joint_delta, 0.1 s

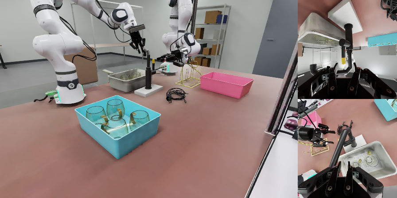R joints 5 -31 79 -128 14 132 94, 64 25 285, 34 14 -93, -24 -94 -23, 28. L joints -12 5 -25 -149 -94 107 -27, 221 74 236, -40 -89 -21, 91 -41 2, 54. Camera 990 -823 429, -64 65 -40, 71 70 1

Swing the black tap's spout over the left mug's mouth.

R348459615607493421623501 L501470499477502496494501
